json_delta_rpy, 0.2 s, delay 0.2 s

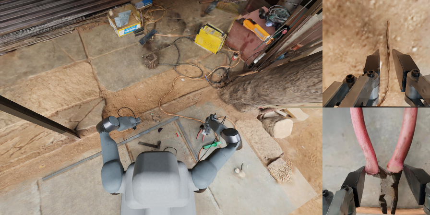R 425 -477 49, 0 0 -100, 38 93 0, 50. L 491 253 16, 14 9 -99, -84 -51 -17, 17. Camera 39 -10 1528, 41 -2 -91, -3 -100 1

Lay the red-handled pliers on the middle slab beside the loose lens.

{"right": {"grip": 0.09}, "left": {"position": {"x": 0.5, "y": 0.5, "z": -1.2}}}
